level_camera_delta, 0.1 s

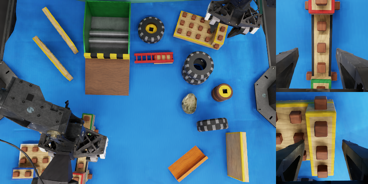R 286 638 344, 0 100 -1, 95 0 -31, 47. L -137 592 -37, -1 94 -34, -99 3 11, 48. Camera 681, 2 98 21, 100 -2 0

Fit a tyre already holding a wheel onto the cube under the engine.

R498483501501500500501 L495504500500500503501
